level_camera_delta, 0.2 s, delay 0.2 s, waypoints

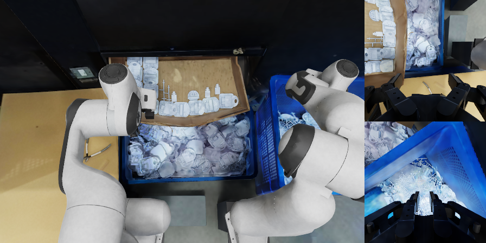R 535 1016 472, 7 99 12, 57 -14 81, 20. L -168 867 324, 1 100 -1, 1 -1 -100, 85. Camera 1622, -1 94 35, 100 1 0

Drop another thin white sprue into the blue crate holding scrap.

R404492495501479502501
